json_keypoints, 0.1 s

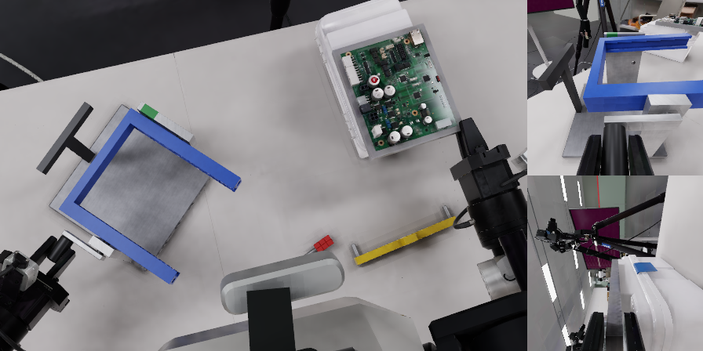R 301 -383 144, 100 9 -1, -1 2 -100, 15. L 257 285 157, 64 -67 -37, -73 -69 0, 22. Camera 124 -9 1177, 17 -4 -98, -23 -97 0
{"right": {"points": [181.4, -394.4, 145.3, 301.1, -383.4, 161.4, 300.7, -382.7, 126.7]}, "left": {"points": [180.2, 366.4, 201.2, 241.5, 271.0, 156.6, 272.0, 299.9, 156.5]}}

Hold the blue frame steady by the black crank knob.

{"right": {"points": [181.1, -394.4, 145.2, 300.7, -383.3, 154.0, 300.5, -383.0, 134.0]}, "left": {"points": [179.9, 366.3, 199.8, 249.5, 278.6, 155.6, 264.0, 292.4, 155.5]}}
